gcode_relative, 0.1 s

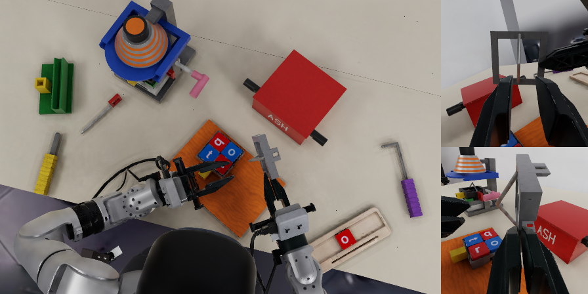R 234 -82 118, 86 51 -1, 51 -86 2, 2. L 230 -6 120, 46 -85 25, -82 -51 -26, 21. Camera 85 -28 911, 23 5 -97, 21 -98 0

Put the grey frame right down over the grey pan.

T1 G91 G1 X0.1 Y-0.3 Z0.0 A0.0 B0.0 C0.0 S0.0
T2 G91 G1 X0.0 Y0.0 Z0.0 A0.0 B0.0 C0.0 S21.2
